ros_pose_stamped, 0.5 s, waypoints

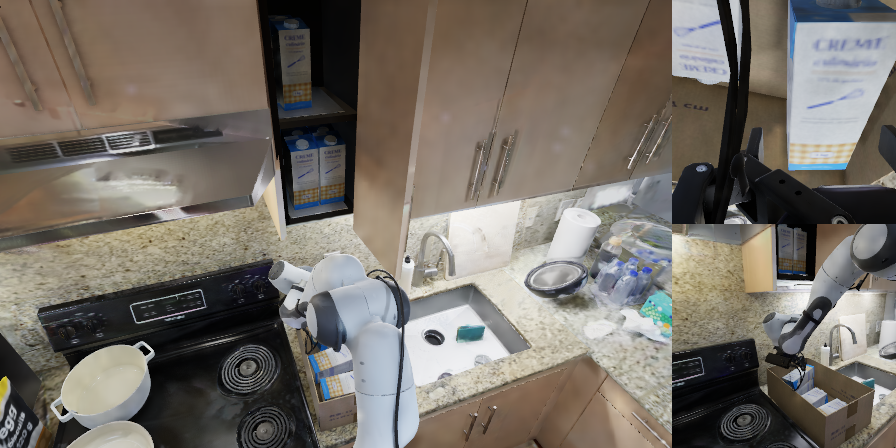R 688 15 135, 16 -50 -85, 93 36 -4, 86. Camera -253 157 1198, 81 -15 -57, -18 -98 -1
pose: {position: {x: 0.6882, y: 0.0146, z: 0.1352}, orientation: {x: 0.539, y: 0.797, z: -0.167, w: 0.215}}
gripper: {position: 0.0856}

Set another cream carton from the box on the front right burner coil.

pose: {position: {x: 0.7154, y: -0.0042, z: 0.0797}, orientation: {x: 0.542, y: 0.802, z: -0.148, w: 0.202}}
gripper: {position: 0.0855}
